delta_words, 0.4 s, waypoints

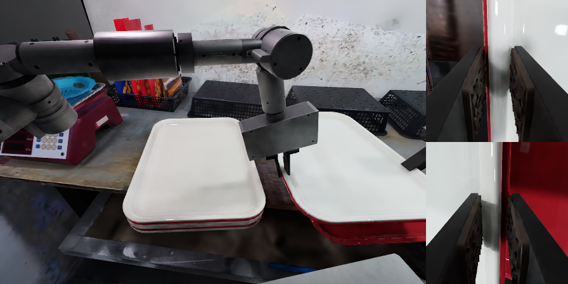R 515 339 341, -48 88 -2, 87 48 3, 13. L 175 338 328, 31 95 1, 95 -31 4, 13. Base. Head -11 37. Camera 448, 0 61 79, 100 0 0

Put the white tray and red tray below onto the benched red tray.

R right 38 down 26 near 3 close 13 L right 38 down 26 near 3 tipaway 0 close 13 B500500500 E500500
